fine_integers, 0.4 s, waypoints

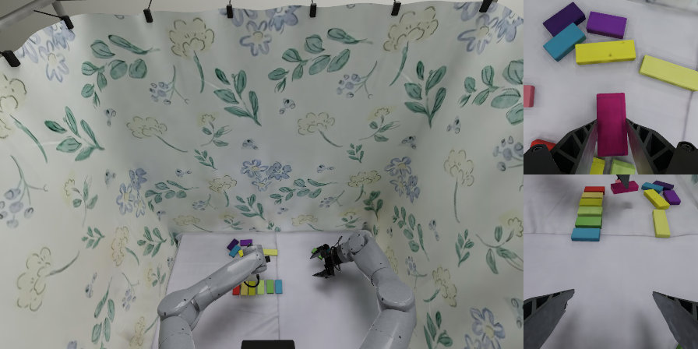R 476 -202 79, 0 71 -71, 100 0 0, 78. L 490 68 61, 33 9 -94, 27 -96 0, 27. Camera -40 -7 1254, 68 2 -73, 0 -100 -3
47610,-20152,7934,-17632,-17572,-7306,7760,48999,6751,6119,-30209,-4175,-5344,2743

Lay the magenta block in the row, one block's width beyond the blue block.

48710,-22118,8267,-17637,-17586,-7304,7822,46288,535,5981,-30251,-3980,-5383,0
